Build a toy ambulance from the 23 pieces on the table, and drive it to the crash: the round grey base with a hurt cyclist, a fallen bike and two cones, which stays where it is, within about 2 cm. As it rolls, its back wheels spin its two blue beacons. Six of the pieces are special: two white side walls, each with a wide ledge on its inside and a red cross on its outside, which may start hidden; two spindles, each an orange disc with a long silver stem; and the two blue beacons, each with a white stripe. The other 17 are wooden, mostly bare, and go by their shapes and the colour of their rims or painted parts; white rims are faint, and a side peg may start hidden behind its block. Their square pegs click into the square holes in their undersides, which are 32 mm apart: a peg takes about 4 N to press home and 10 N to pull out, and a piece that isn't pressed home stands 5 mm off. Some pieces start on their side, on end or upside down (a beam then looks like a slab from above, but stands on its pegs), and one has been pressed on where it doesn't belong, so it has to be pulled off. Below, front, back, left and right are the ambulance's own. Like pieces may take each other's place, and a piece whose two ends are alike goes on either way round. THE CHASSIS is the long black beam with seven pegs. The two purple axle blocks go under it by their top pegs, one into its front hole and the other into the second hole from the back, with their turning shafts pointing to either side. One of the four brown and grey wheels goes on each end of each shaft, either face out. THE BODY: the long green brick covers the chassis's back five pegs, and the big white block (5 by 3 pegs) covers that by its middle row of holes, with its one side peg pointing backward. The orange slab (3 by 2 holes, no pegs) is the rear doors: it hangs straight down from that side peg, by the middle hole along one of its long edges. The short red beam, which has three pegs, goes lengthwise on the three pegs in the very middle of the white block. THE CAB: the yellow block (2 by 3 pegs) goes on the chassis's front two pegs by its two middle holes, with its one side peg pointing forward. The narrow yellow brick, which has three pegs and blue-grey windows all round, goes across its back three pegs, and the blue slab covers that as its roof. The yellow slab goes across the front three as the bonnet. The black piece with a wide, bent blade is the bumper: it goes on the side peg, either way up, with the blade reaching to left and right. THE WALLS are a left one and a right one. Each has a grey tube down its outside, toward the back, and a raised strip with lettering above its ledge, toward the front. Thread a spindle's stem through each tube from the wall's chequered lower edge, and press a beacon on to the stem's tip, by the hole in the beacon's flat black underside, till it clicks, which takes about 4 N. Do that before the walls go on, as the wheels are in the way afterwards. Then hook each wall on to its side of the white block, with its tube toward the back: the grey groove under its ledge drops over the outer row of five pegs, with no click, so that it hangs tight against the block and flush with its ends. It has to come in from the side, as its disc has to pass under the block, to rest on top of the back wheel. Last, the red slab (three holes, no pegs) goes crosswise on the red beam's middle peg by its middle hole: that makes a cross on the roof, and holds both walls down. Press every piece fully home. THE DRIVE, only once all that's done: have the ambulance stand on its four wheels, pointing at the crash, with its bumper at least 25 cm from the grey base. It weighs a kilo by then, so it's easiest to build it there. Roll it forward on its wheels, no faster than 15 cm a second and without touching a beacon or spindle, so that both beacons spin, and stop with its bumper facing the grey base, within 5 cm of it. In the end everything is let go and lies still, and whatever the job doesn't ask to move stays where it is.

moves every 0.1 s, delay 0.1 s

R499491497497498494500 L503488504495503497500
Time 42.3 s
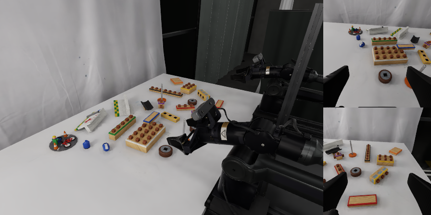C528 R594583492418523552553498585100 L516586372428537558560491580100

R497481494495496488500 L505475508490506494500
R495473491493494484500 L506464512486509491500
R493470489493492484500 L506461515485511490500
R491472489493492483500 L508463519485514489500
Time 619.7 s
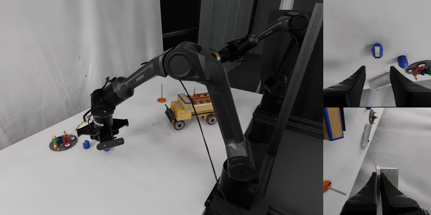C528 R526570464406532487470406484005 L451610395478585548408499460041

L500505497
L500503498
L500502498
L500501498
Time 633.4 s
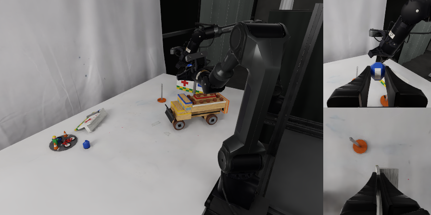C528 R527591506468592521557502582005 L533563458480505598596483521023

R500515502
R500516502
R500514502
R500512501
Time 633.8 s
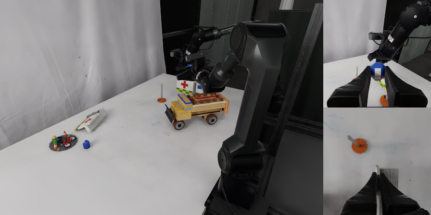C528 R527595506468593520558502582005 L533563458480505598596483521023

R500511501
R499511501
R499512501
R499512500
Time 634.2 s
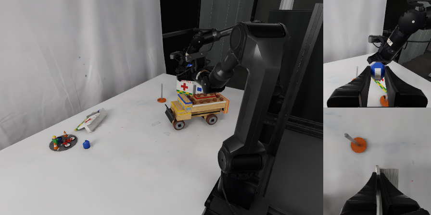C528 R527597506468593520558502581005 L533563458480505598596483521023

R500512500
R500510500
R499510500
R499510500
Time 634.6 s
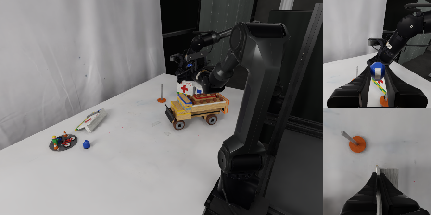C528 R527600506468593520559503581005 L533563458480505598596483521023

R499511500
R500512500
R500512500
R500512500
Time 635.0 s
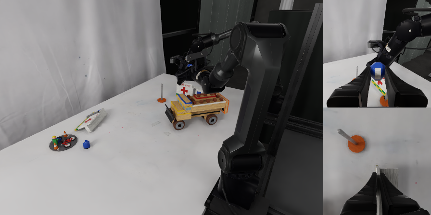C528 R527603506468593520559503581005 L533563458480505598596483521023

R499510500
R499507500
R500504499
R500503499
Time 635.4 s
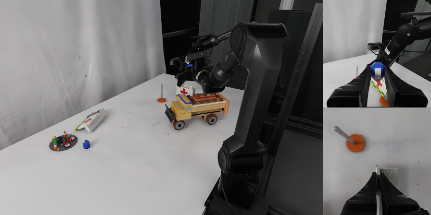C528 R527605506468593520559503581005 L533563458480505598596483521023

R500503499
R500502500
hold
hold
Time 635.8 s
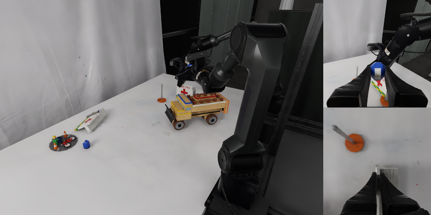C528 R527605506469593521558501581005 L533563458480505598596483521023

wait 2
L494500491496496502490
L488500483493491504490
L485507485487489505490
L486516490482489505490
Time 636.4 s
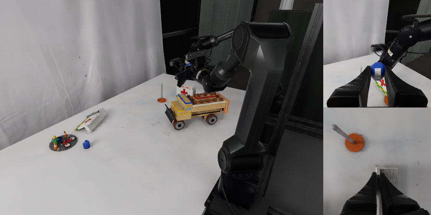C528 R527605506469593521558501581005 L531562455472508596595488528023

L492526502479492503490
L498529511478494502490
L507531521479498500490
L513536528479502499490
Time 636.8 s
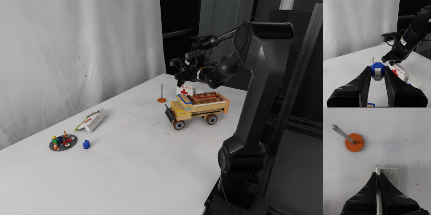C528 R527605506469593521558501581005 L528567456464524590593498538023

L514533526482503498490
L517530528485505497490
L520528531488507497490
L522527532489507496490
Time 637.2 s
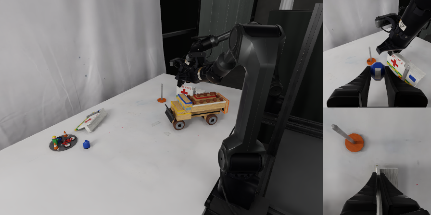C528 R527605506469593521558501581005 L532577466466541585593504536023

L525525534491509496490
L527522536492509495490
L526519535493509495490
L526516535496509496490
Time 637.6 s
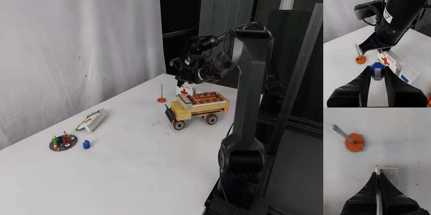C528 R527605506469593521558501581005 L538583477474549583596503528023

L525513533498509496490
L523510531500509496490
L521508526500508496490
L516506518500506497490
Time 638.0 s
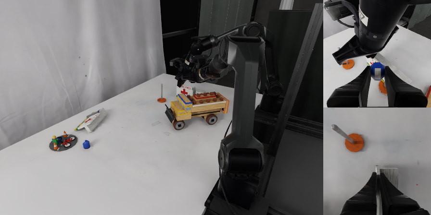C528 R527605506469593521558501581005 L542586486480549584597501523023

L513510511500505498490
L511513508499504498490
L511515507499503498490
L510514506499503498490
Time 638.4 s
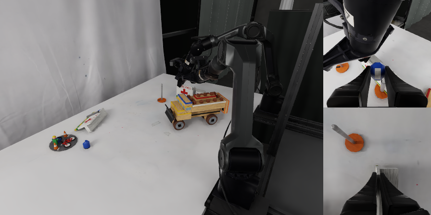C528 R527605506469593521558501581005 L544589490482549585598500520023

L510512505499503497490
L508511506500503498490
L508511506
L507510505
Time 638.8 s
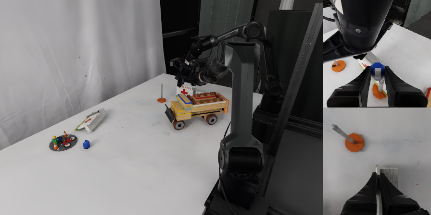C528 R527605506469593521558501581005 L545592491484550585598499519023

L506507503
L505504502
L505502502
L505502502
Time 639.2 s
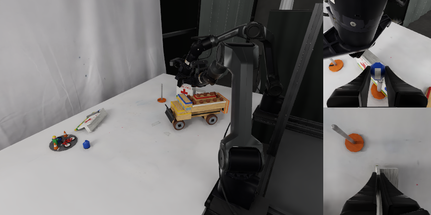C528 R527605506469593521558501581005 L545593491484550585598499519023

L505502502
L504502502
L503502501
L502501500
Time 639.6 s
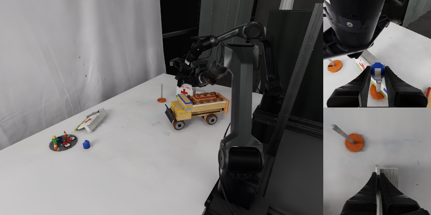C528 R527605506469593521558501581005 L546593492485550585598499518023

L502501500
L502501500
hold
hold
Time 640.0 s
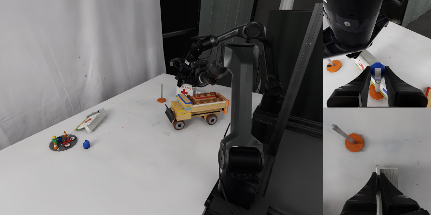C528 R527605506469593521558501581005 L546593492486550585598499518023

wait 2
L498502499497500500490
L497503498495501499490
L498503498496501499490
L499502498
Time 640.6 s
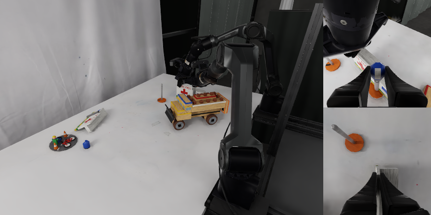C528 R527605506469593521558501581005 L547594492487553584599498516023

L496500499
L496499499
L496499499
L495499499
L496499499
L496499500
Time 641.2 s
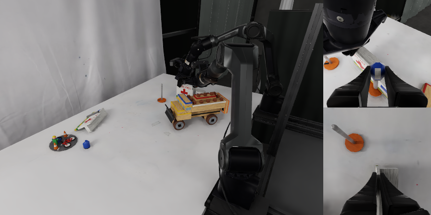C528 R527605506469593521558501581005 L547595491488554583599498516023

L498499500
hold
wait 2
L502499500
L503500500499500501490
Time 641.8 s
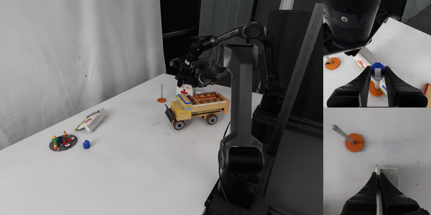C528 R527605506469593521558501581005 L546595491487554583599498516023

L503503500
L503505501
L503507501
L502508501
